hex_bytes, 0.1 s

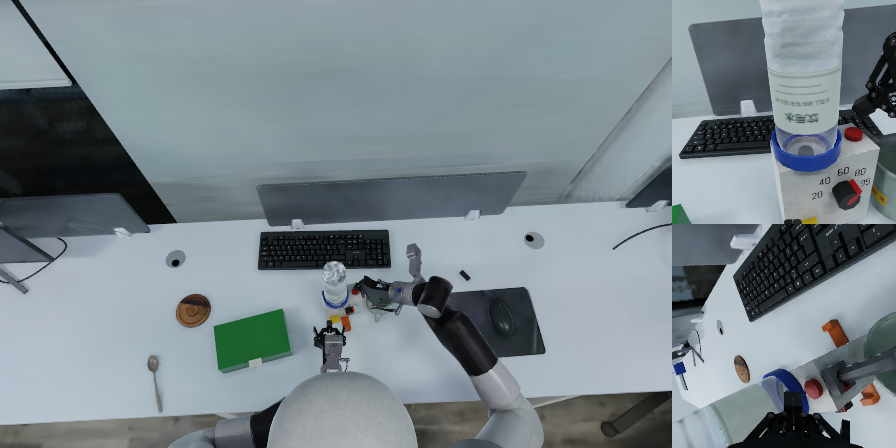R 39 1084 418, -67 65 36, 57 76 -31, 0. L -46 1165 334, -6 34 94, 100 6 4, 0. Camera 1252, -2 87 50, 100 2 0

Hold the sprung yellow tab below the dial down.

7EC7F88037FA7F87E5FFF7F48158038077EE7EEFFF
